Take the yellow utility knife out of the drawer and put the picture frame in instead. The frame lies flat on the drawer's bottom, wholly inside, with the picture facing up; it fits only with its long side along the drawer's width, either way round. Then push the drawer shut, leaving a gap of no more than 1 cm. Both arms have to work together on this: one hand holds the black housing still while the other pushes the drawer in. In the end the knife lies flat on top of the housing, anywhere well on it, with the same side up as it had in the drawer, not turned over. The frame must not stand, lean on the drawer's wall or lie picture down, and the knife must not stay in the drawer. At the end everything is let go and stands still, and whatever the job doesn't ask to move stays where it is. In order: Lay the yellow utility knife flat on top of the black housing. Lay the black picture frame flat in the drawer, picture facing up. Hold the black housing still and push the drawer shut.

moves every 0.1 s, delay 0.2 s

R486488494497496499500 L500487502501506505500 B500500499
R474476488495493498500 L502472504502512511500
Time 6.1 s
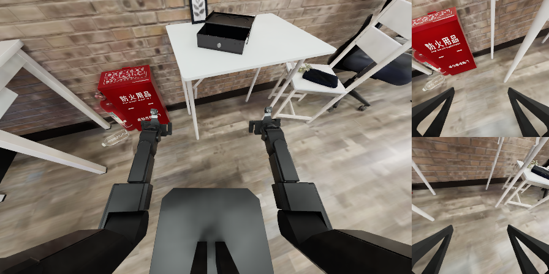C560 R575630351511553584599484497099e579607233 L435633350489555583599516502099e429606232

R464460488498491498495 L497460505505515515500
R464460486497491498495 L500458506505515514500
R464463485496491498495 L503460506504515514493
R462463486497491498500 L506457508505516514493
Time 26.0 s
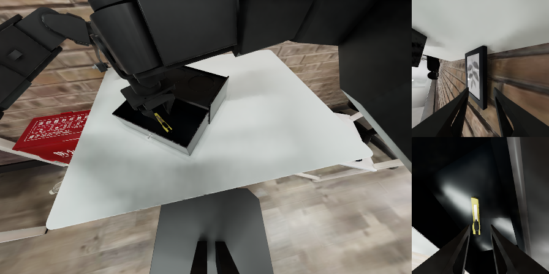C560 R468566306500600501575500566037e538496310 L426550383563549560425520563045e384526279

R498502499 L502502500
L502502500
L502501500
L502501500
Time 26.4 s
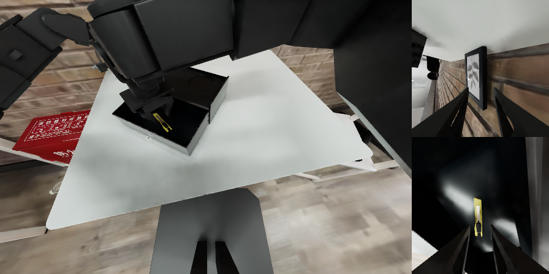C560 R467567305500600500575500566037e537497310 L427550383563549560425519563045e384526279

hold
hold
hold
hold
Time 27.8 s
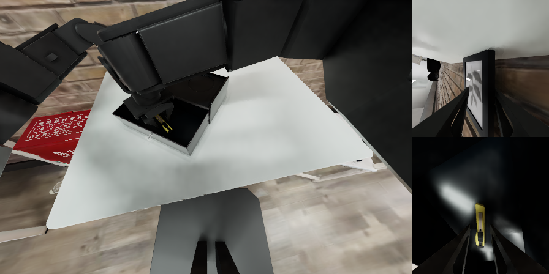C560 R466572305501600501574499567037e535501311 L437557391565549559426520564045e392529287

R501504500 L495495502
R501504500 L496494502
R501504500 L496495500500499500461
R501504500 L497495499500500500461
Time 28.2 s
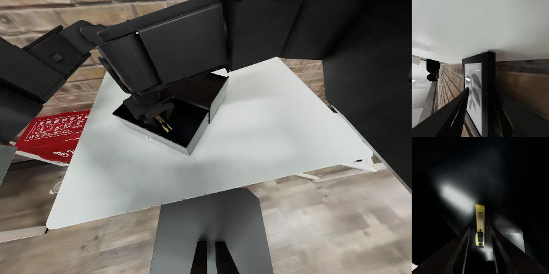C560 R466572305501600501574499567037e535501311 L437558391564549559426521564045e393529288

R501504500 L499495495500503500476
R501504500 L496495495500503499484
R501504500 L495495493500505499486
R501504500 L492494493500506499488
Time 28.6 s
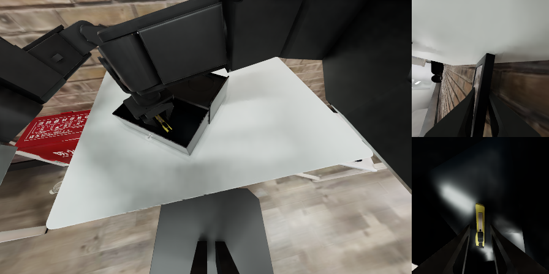C560 R466572305501600501574499567037e535501311 L441558387569550552432520571018e393529289

R501504500499500500470 L491493493500505499491
R501504500499500500470 L491491493500505499492
R502504499499500500484 L495482491500504499493
R502503499499501500493 L496472492501503500494
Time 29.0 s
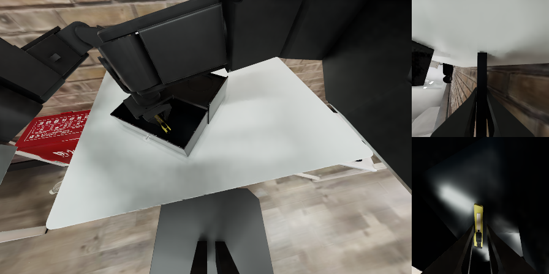C560 R466572306500600501574499567014e535501311 L440558383575550544440521577014e393528288

R502501499499500499493 L499459490502504500490
R502500498499500500493 L500449491503504499490
R502500499e501501501 L501461495504502499490e494486495
R502500498 L500470496504501499490
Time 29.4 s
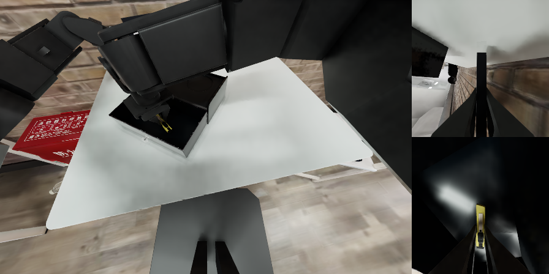C560 R466572306500600501574499567014e535501311 L440550379576551539444523579014e392526287

R502494498 L500467493502503499490
R502494498e502497500 L499468495502502499490e496489496
R501488499 L499460496504502499490
R502485500 L499463492503502499490
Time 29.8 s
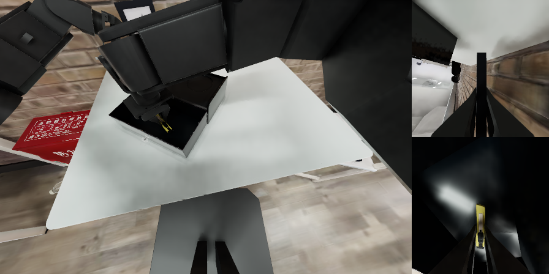C560 R466572306500600501574499567014e535501311 L441542378577551538446522581014e390523287

R501487500e503494500 L498467496504501498490e495488495
R501474502 L498476497504501498490
R500476502e505487499 L497487499e498496498
R500468504 L497488499
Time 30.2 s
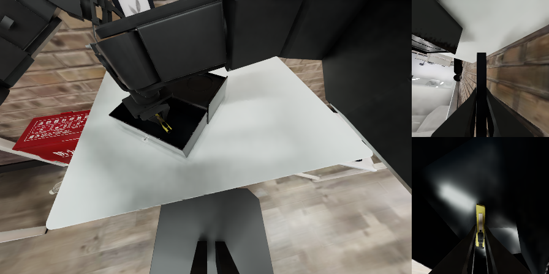C560 R466570304502600499574500567014e536500311 L442536376578551536448522582014e390520286

R501468502 L497489500
R501473504 L497489500
R501484502 L497489500
R503493500 L497491500
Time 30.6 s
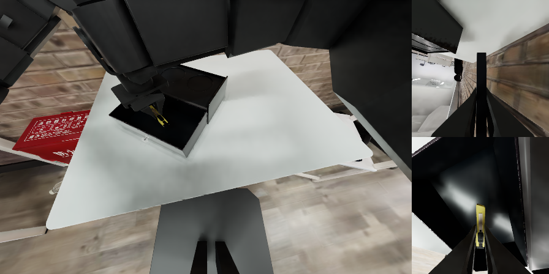C560 R465561305500600501574499567014e536496310 L442535376578551536448522583014e390520286

R503493500 L498494500
R503493500 L500496500
R503493500 L500497500
R502493501 L500497500
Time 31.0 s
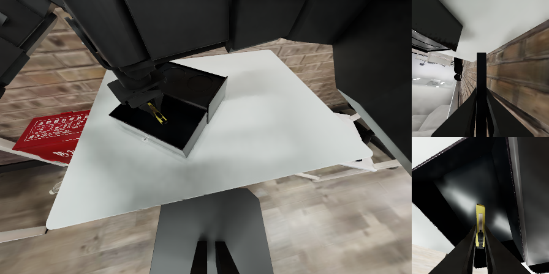C560 R465561305501600501574499567014e536495309 L441534376578550537448521583014e389519286

R503495502
R502498500
hold
hold
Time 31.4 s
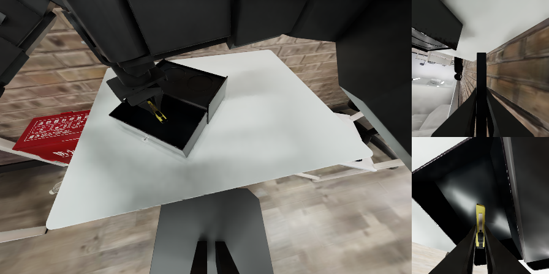C560 R466559306500600501574499567014e537494309 L441533376579550537448521583014e389519286

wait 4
R508487502500494500490 L501499496498498499490
R516474503500488500490 L502498493496497498490
R520469508501490500490 L503500489497499499490
R520479517501491500490e525469493 L505503489496499499490
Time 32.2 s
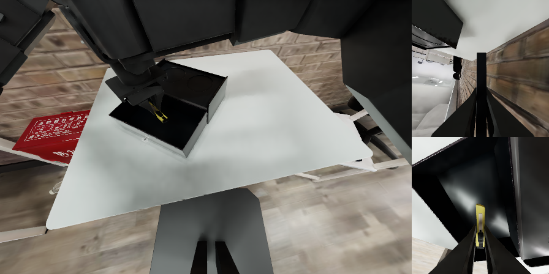C560 R468555305501600500567499574014e540490309 L441531375578549538446524581014e388519284

R520489523500489500490e524474492 L507504489495499499490
R524491533503492499490 L506505488496499500490
R524497537501495500490 L505506489496499499490
R522501540501495500490e518492497 L505507488495499499490
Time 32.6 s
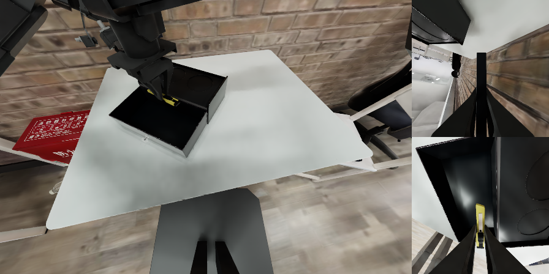C560 R476547310500600499552501585014e550481307 L441529372578549539443528577014e385518281

R522504541501495499490e514491496 L505509489494499499490
R518512533 L506508487494499498490
R509522523502502500490 L506509486493497499490
R504526510 L506510484493497499490
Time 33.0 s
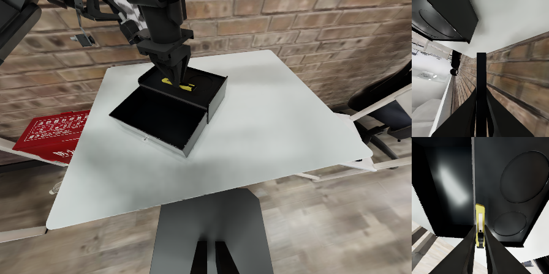C560 R483548321500600500543500590014e557479306 L442527369578548539442534574014e383518277

R504526506e493504502 L508508483493498498490
R503517505e493497499 L508510484492498498490
R504508504500501497490 L508510484493499499490
R501501506 L507509484493498499490
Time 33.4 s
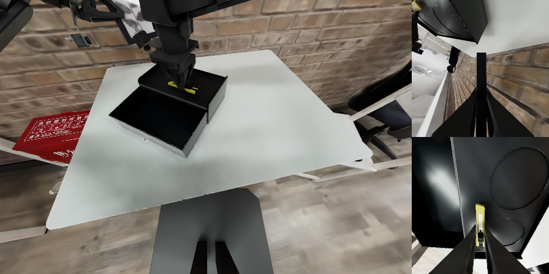C560 R485555323500600499543501590014e557480307 L443526364578548540439543567014e380517273

R500502505 L506508484493497498490
R499503505501501499517 L506508483493498499490
R499502505501501499517 L507509484492498499490
R499502503500501500514 L507508485493498498490
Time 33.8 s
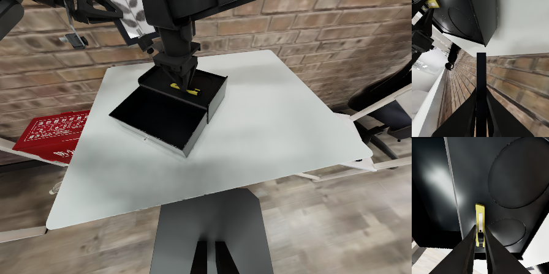C560 R485555324501600500543500590016e557479306 L444525359578548541438550560014e377516269

R498501501 L507507484494498498490
R500487499501500501500e501488494 L506508484493497499490
R502474498501499502500e506481491 L506508484493497499490
R513469494504497508500 L507506484493498499490
